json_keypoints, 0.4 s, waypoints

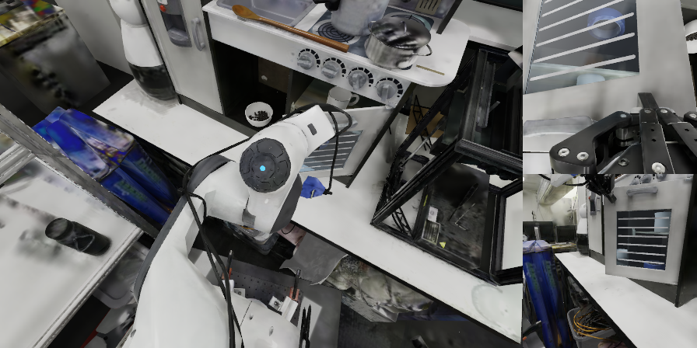R 457 -20 378, 77 -7 -63, 8 100 -1, 0. Camera 30 -37 857, 50 14 -86, 26 -97 0
{"arm": {"points": [364.1, -11.7, 454.3, 455.9, -29.6, 378.5, 457.5, -9.7, 378.3]}}

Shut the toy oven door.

{"arm": {"points": [444.6, 14.3, 447.7, 539.3, -15.9, 379.7, 543.5, 4.0, 379.6]}}
